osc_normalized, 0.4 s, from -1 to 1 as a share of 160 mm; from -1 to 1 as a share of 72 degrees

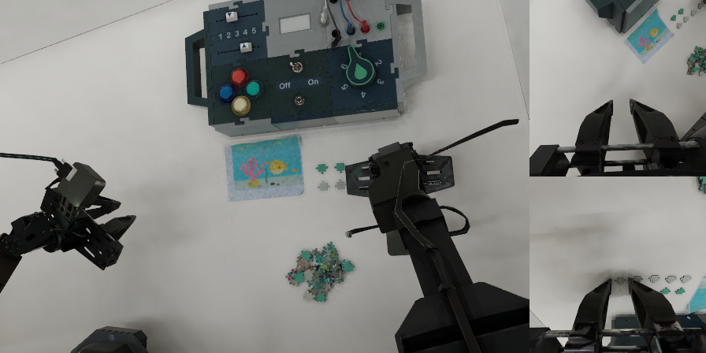R 349 -171 13, 1 2 -100, -9 100 2, 27. L 282 266 137, 24 -22 -94, -61 -79 3, 30. Camera 292 -200 859, 7 29 -95, 2 -96 -29

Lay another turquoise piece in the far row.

[-0.001, -0.005, 0.056, 0.000, 0.000, 0.000, 0.24, 0.000, 0.000, 0.000, 0.000, 0.000, 0.000, 0.12]
